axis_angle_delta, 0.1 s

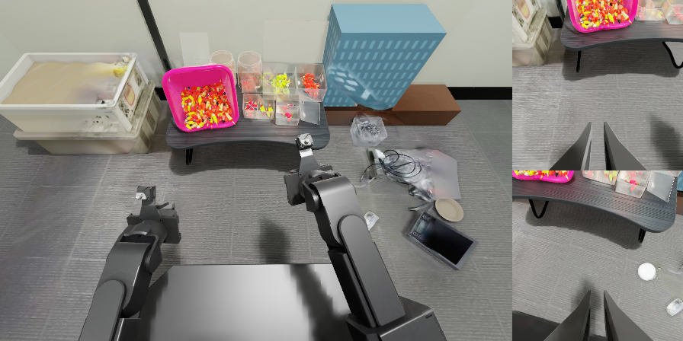R 476 -79 169, 62 16 -77, 25 -97 0, 12. L 417 229 131, 80 -4 -59, -5 -100 0, 12. Base. Camera 216 23 656, 50 -1 -87, -1 -100 0

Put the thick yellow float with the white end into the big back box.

right position: 0.0 0.0 0.0; gripper: 1.2
left rotation: -0.50 0.21 -0.84 0.1; gripper: 1.2
base: 0.9 0.2 0.0
